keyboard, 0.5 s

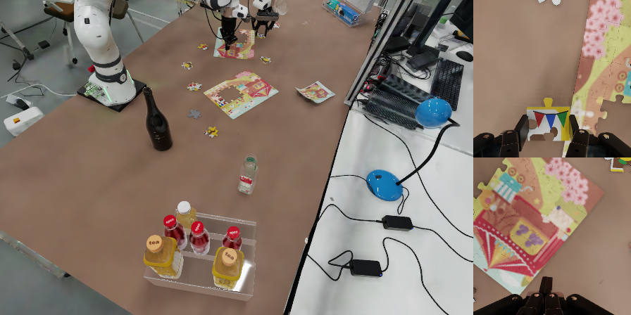R 0 799 1268, -1 100 1, 59 1 -80, 0. L 195 824 1459, -3 100 1, -99 -2 -12, 51. Camera 873, 5 82 56, 100 -6 0

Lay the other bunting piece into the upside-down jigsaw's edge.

R> s1 L> a54 w37 e37 x10
